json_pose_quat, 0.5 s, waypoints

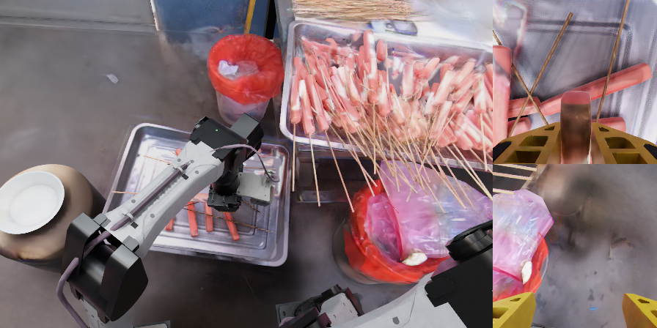R 10 -396 596, -3 -76 -65, -94 -19 27, 59. L 264 -35 336, -3 -10 -99, -98 21 1, 16. Camera -3 4 996, 47 -12 -87, -14 -99 6
{"right": {"position": [0.010, -0.396, 0.596], "rotation": [0.350, 0.735, -0.532, 0.233], "gripper": 0.059}, "left": {"position": [0.264, -0.035, 0.336], "rotation": [0.043, 0.626, -0.778, 0.027], "gripper": 0.016}}

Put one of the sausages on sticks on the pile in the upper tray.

{"right": {"position": [0.099, -0.361, 0.653], "rotation": [0.269, 0.784, -0.356, 0.432], "gripper": 0.060}, "left": {"position": [0.282, -0.009, 0.371], "rotation": [0.118, 0.857, -0.495, 0.079], "gripper": 0.014}}
